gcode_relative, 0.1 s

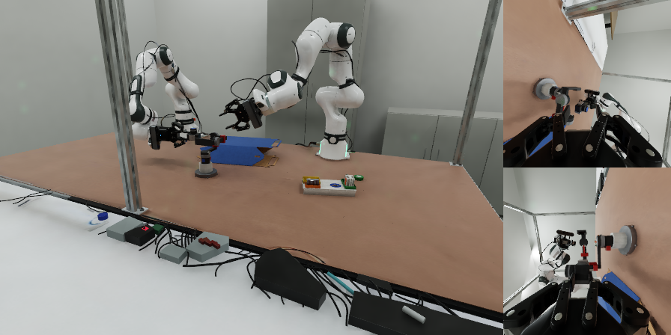R 496 -109 166, -8 100 1, -2 1 -100, 32. L 558 138 268, 21 -90 -39, 23 -34 91, 60. Camera 1665 804 487, -85 -41 -32, -43 90 0

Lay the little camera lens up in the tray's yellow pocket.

T1 G91 G1 X-10.5 Y-0.4 Z0.5 A0.1 B0.1 C0.2 S0.0
T2 G91 G1 X-3.7 Y-6.0 Z6.8 A3.1 B1.7 C1.7 S60.4
